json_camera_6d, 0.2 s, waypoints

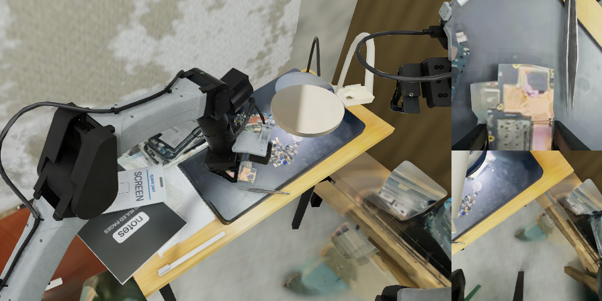R 313 -74 512, 0 17 98, 100 -2 1, 98. L 21 43 758, 29 64 71, -18 77 -62, 47. Camera 658, 0 -62 -78
{"right": {"position": [0.313, -0.074, 0.512], "rotation": [-0.021, -0.985, 0.174, 1.000, -0.020, 0.006], "gripper": 0.098}, "left": {"position": [0.021, 0.043, 0.758], "rotation": [0.939, -0.057, -0.338, -0.176, 0.767, -0.617], "gripper": 0.047}}

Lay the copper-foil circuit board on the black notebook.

{"right": {"position": [0.313, -0.074, 0.512], "rotation": [-0.021, -0.985, 0.173, 1.000, -0.020, 0.007], "gripper": 0.098}, "left": {"position": [0.026, 0.006, 0.740], "rotation": [0.927, -0.059, -0.369, -0.166, 0.821, -0.547], "gripper": 0.002}}
